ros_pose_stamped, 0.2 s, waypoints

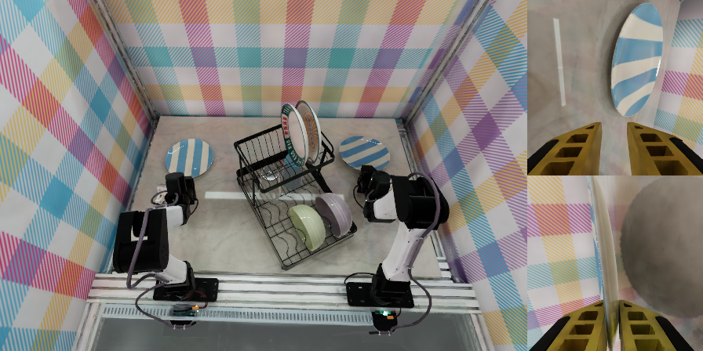R 454 -323 50, 94 -6 -35, -35 1 -94, 7. L 364 351 61, 78 11 -61, 60 9 79, 20. Camera -148 49 962, 53 2 -85, 3 -100 -1
right_pose: {position: {x: 0.4538, y: -0.3230, z: 0.0503}, orientation: {x: -0.564, y: 0.596, z: -0.418, w: 0.390}}
right_gripper: {position: 0.0071}
left_pose: {position: {x: 0.3639, y: 0.3512, z: 0.0605}, orientation: {x: 0.587, y: 0.679, z: 0.333, w: 0.289}}
left_gripper: {position: 0.0202}

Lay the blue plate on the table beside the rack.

right_pose: {position: {x: 0.4457, y: -0.3250, z: 0.0223}, orientation: {x: -0.585, y: 0.626, z: -0.383, w: 0.344}}
right_gripper: {position: 0.0203}
left_pose: {position: {x: 0.3639, y: 0.3512, z: 0.0606}, orientation: {x: 0.587, y: 0.679, z: 0.333, w: 0.289}}
